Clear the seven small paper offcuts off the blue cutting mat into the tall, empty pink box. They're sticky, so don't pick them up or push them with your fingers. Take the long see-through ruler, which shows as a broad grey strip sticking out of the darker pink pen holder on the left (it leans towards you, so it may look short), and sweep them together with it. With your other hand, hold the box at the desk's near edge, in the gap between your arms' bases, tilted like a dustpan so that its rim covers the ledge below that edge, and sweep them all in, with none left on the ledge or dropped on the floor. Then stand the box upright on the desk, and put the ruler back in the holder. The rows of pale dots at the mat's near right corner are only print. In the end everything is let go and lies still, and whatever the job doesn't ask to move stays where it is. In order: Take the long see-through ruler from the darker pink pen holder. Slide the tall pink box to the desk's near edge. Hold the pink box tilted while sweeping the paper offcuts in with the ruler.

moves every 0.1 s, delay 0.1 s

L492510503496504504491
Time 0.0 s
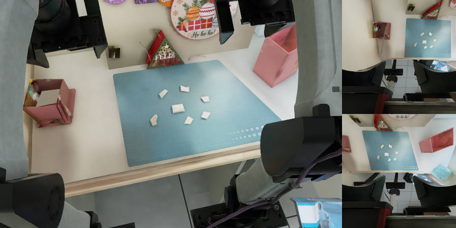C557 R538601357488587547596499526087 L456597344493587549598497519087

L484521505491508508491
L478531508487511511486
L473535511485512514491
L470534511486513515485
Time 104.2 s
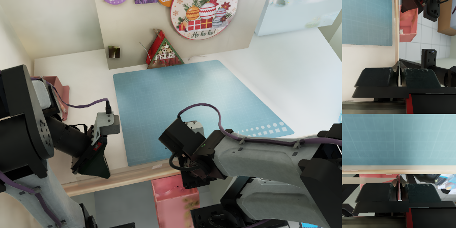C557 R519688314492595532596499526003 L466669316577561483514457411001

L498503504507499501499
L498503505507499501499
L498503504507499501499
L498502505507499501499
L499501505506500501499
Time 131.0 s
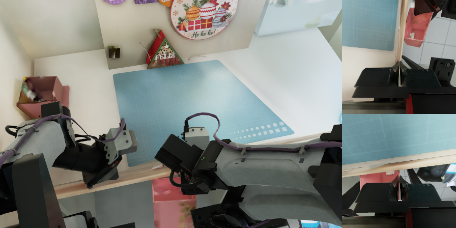C557 R519689311496592539599499512003 L471670315567574512528490405001

L499509500
L499509500
L498508500
L498508500
L498507501
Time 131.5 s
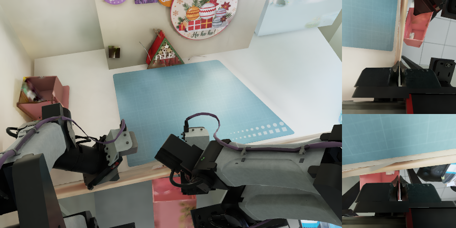C557 R519689311496592539599499512003 L471670315567573512528490405001

L498505502
L497503502
L497502503
L498502502
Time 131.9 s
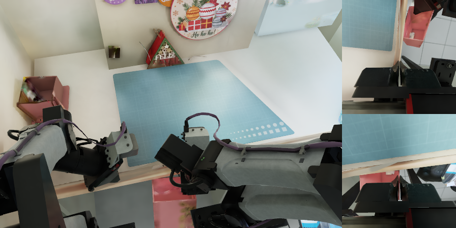C557 R519689311496592539599499512003 L471671314567573512528490405001

L498502501
L498502501
L497502501
L498501502
L498501502
L498497501
L498492501
L498488502500501503499
L498484502499502505499
L497480505499504508499
L498476505498504509499
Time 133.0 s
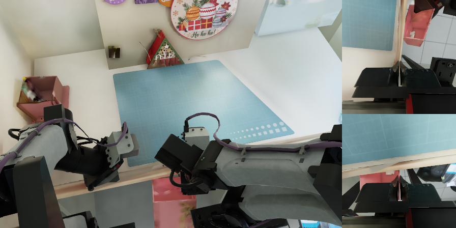C557 R519689311496592539599499512003 L471671315565575511526492404001

L499479505496504507499
L499481505495504505499
L498485508495505503499
L498488509494506502499
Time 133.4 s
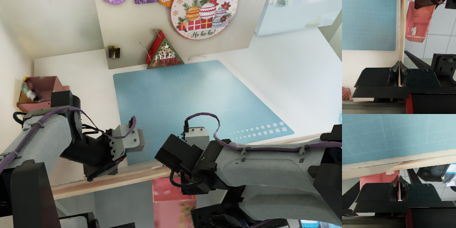C557 R519689311496592539599499512003 L471667317559581507520493402001

L499490507496505501499
L498490508499506502499
L498491509500506502499
L498491508500505502499
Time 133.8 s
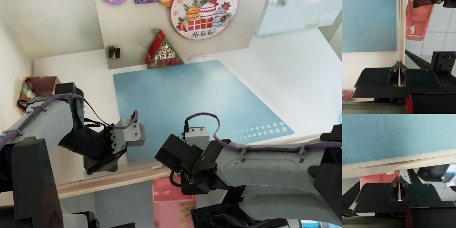C557 R519689311496592539599499512003 L470667319558582500516488402001

L498491507501504501499
L498493507502503501499
L499494507
L499496507
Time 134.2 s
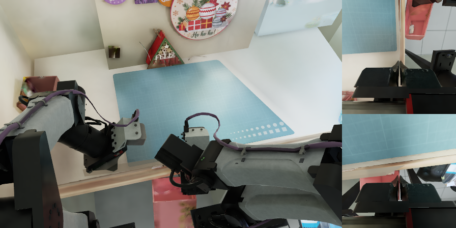C557 R519689311496592539599499512003 L470667319557582498514487402001

L499498506
L499500506
L499501505501502502499
L499501505
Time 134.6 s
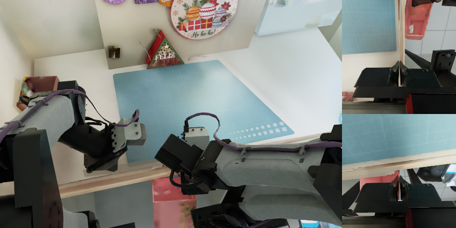C557 R519689311496592539599499512003 L471667319557582497514486402001

L498500505
L498500506
L498500506
L498500506
L498499506
L498499506
L498499506
L498499506
L498499506
L498499506
L498499506
L499498502500499500499
L499497498498497499499
L499497495496496498499
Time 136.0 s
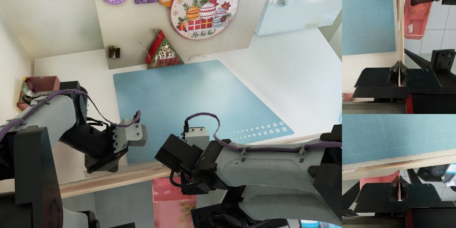C557 R519689311496592539599499512003 L471668319557582495513485402001

L500497494495496498499
L499496491492495497499
L498495489489494496499
L498493488487493496499
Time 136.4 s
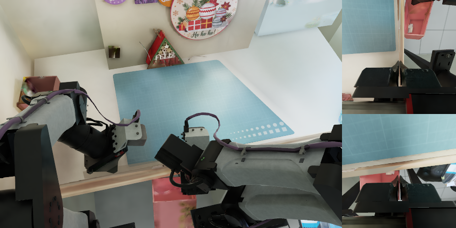C557 R519689311496592539599499512003 L470668319557582495515483403001

L500491488488494495499
L502489489491495496499
L503489490493496496499
L503489491494496496499
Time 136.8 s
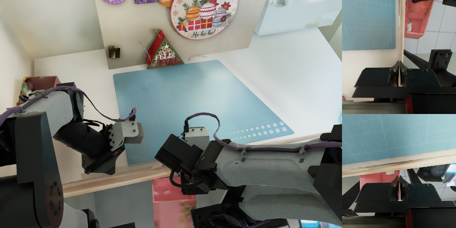C557 R519689311496592539599499512003 L469669318557581492518478404001

L503489491494496496499
L504489490494496496499
L504490491494497496499
L505492491495498497499
